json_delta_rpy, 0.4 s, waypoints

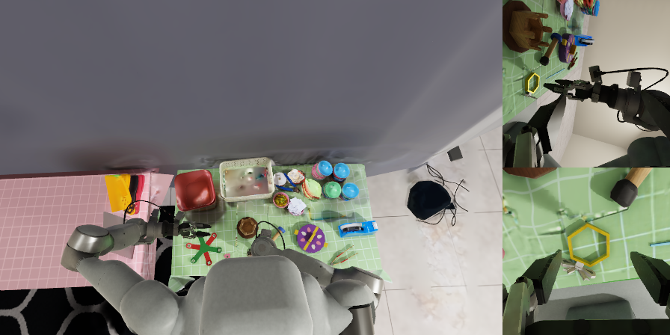R 186 -31 63, -2 1 -100, -18 -98 -1, 74. L 284 178 213, -6 -98 -17, 23 -18 96, 74. Camera 69 -4 1486, 36 0 -93, -4 -100 -1

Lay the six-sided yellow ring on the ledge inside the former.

{"right": {"position": {"x": -9.1, "y": 8.2, "z": -0.3}, "rotation": {"roll": -0.9, "pitch": -1.2, "yaw": 3.1}, "grip": 0.74}, "left": {"position": {"x": 0.0, "y": -0.1, "z": 0.1}, "rotation": {"roll": 0.0, "pitch": 0.0, "yaw": -0.1}, "grip": 0.73}}
